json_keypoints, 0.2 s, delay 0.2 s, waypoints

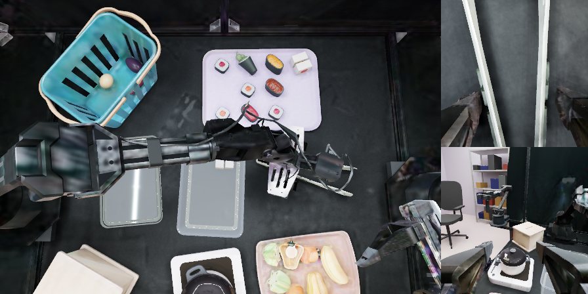R -108 -197 300, -37 93 0, 93 37 3, 55. L 71 -172 19, -14 -49 -86, -96 28 0, 50. Camera -4 -1 707, 18 1 -98, 1 -100 -1
{"right": {"points": [-63.5, -308.2, 299.4, -143.2, -210.9, 298.7, -73.4, -182.9, 300.8]}, "left": {"points": [87.4, -112.5, 121.6, 37.1, -162.1, 18.4, 104.7, -181.5, 18.7]}}

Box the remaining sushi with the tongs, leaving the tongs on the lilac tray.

{"right": {"points": [-63.8, -308.4, 299.4, -142.8, -210.6, 298.4, -72.9, -182.9, 300.5]}, "left": {"points": [100.2, -82.4, 115.2, 45.3, -150.6, 25.7, 115.0, -168.4, 25.4]}}
